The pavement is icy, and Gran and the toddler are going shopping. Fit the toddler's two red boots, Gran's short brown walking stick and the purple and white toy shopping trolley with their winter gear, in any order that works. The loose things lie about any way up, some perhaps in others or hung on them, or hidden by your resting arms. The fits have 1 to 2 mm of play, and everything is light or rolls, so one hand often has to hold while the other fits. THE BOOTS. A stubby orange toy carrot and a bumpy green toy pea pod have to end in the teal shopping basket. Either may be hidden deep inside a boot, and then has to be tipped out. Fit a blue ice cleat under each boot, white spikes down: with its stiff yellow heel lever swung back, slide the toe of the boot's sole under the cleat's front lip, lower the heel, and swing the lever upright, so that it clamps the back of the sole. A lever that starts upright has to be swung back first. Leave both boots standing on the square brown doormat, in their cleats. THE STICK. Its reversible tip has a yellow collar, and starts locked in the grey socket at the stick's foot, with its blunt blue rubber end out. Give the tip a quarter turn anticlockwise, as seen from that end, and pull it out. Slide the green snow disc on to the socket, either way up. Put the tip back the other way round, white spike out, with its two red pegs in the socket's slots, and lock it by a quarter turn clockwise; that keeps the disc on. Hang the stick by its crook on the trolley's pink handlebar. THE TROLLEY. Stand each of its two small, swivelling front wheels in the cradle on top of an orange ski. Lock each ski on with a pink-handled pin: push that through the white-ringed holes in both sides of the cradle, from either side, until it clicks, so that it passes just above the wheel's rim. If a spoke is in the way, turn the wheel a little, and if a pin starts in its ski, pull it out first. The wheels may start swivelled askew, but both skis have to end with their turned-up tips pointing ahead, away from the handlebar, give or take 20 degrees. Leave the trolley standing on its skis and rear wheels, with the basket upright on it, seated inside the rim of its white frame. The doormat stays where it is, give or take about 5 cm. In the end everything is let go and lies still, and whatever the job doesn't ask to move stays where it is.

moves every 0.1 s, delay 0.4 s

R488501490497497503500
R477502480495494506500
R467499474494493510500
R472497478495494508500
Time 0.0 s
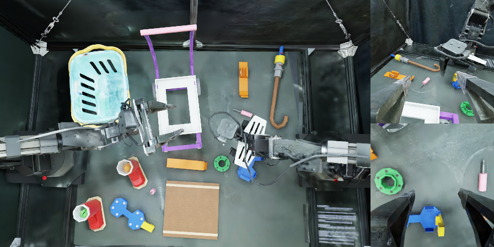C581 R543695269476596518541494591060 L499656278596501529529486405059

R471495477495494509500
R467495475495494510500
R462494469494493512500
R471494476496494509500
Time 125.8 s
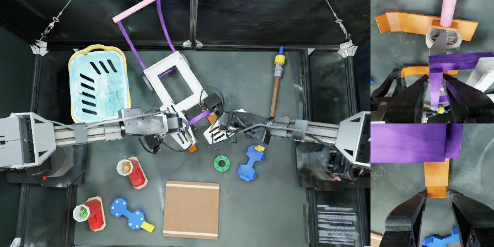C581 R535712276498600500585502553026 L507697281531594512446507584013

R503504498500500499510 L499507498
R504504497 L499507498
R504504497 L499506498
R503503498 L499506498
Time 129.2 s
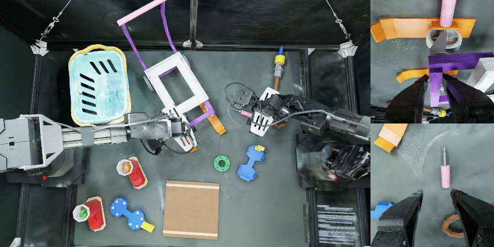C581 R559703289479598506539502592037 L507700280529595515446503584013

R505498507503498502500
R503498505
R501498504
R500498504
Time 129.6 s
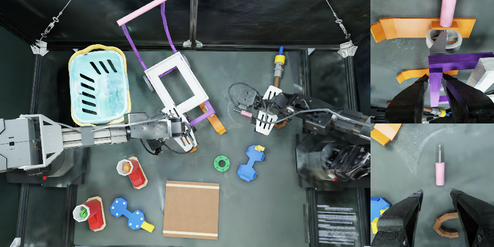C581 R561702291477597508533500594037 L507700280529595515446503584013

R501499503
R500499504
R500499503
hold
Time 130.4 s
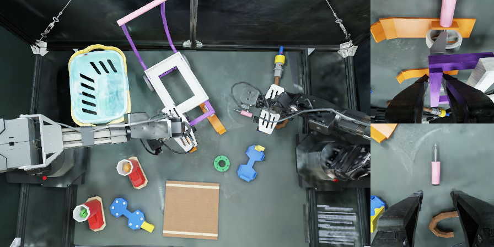C581 R562702292476597509533499595037 L507700280529595515446503584013

R495518502
R497522501
R498521500
R498519499
R499517498
R500512497
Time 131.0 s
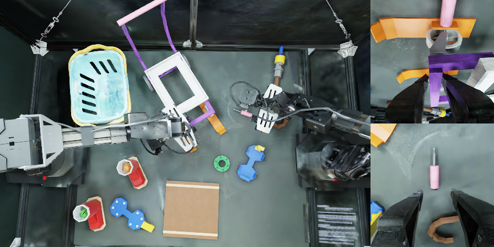C581 R560706293475596510533499594037 L507700280529595515446503584013

R500511497
R500510497
R499511497
R499511496
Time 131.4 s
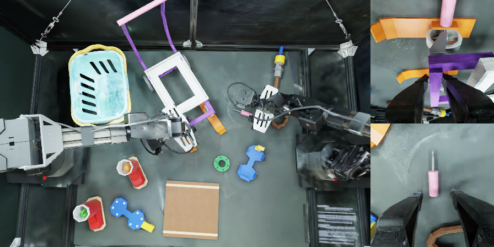C581 R559710294475596510534499594037 L507700280529595515446503584013

R499511497
R499509496
R500507495
R501505495
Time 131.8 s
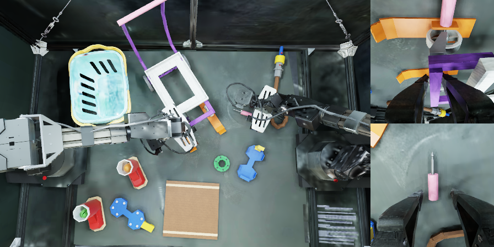C581 R559712295475596510534499594037 L507700280529595515446503584013

R500504495
R500504495
R501504495
R501503496
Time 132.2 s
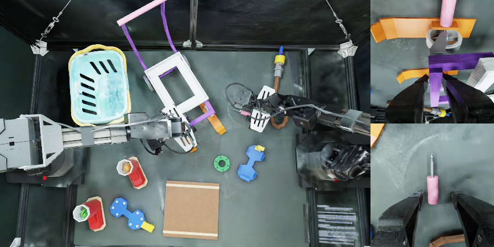C581 R559714295475596510534499594037 L507700280529595515446503584013

R500502498
R500501498
hold
hold
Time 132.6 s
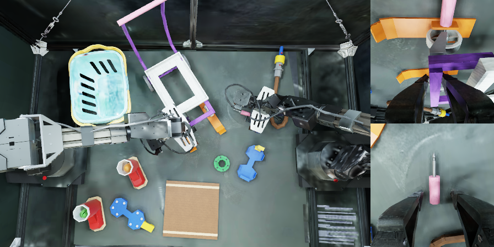C581 R559714294476596510533499594037 L507700280529595515446503584013

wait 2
R500500500500500501463
R500500501499500501463
R500500501500500500477
R500499502500501500486
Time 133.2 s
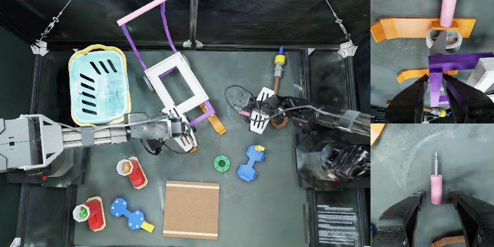C581 R559715294476597509533499594037 L507700280529595515446503584013

R500499502500500500486
R500499502500500501487
hold
hold
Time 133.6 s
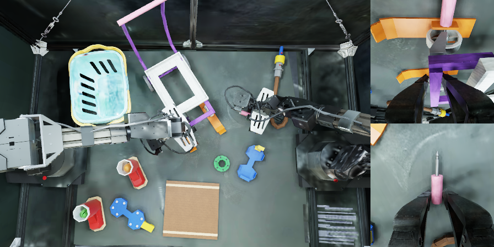C581 R559715293476597509532500595014 L507700280529595515446503584013

hold
hold
hold
R498485501500499500490
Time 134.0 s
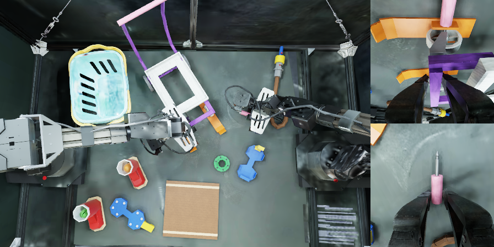C581 R559715293475597508533500595014 L507700280529595515446503584013

R498469502500497499490
R496469503501497500490
R492480508501491499490
R489490512501485498490
R486495514501481498490
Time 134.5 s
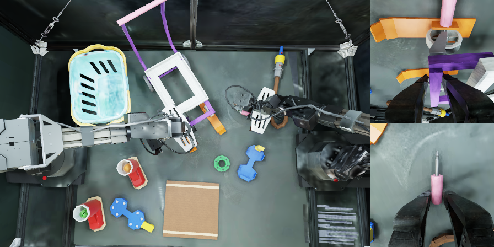C581 R559711293476597507530500595014 L507700280529595515446503584013

R486499514500481497490
R486501513499481498490
R486501513499481498490
R486501514499481499490 L499503499
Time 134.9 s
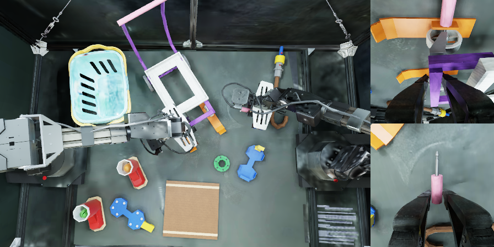C581 R556706296476597505514498599014 L507700280529595515446503584013

R485501514499481500490 L498505499
R486501513499481500490 L496509498
R486501513499481500490 L496511499
R486501513499480501490 L495510498
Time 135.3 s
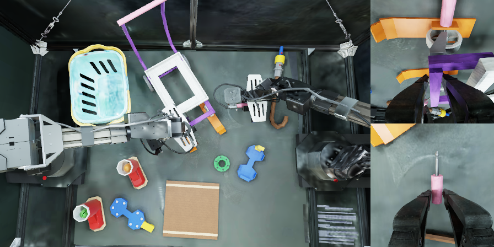C581 R551706301478598499488499599014 L507700280529595515446503584013

R486500513498480502490 L496509498
R488506511498484502490 L495509498
R489510508499488502490 L494509497
R491512504499492501490 L494509498
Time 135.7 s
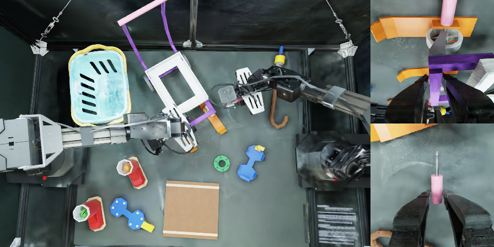C581 R546707305479597493462499592014 L508700280531594515446504584013

R491508501499496501490 L494509498
R491505498 L494509498
R492504497 L494509498
R492503496 L494509498
